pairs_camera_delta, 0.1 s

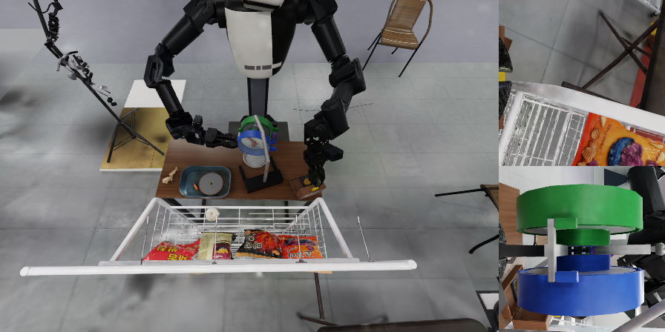R -45 -113 934, 99 17 -3, -16 87 -46, 11. L 291 78 837, 19 86 47, -94 30 -16, 8. Camera 953, 0 -46 -89

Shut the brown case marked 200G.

R: position x=+0 y=+0 z=+0 grip=-11 | L: position x=+8 y=+27 z=+3 rotation rx=+0.0 ry=+0.6 rz=+0.6 grip=-1
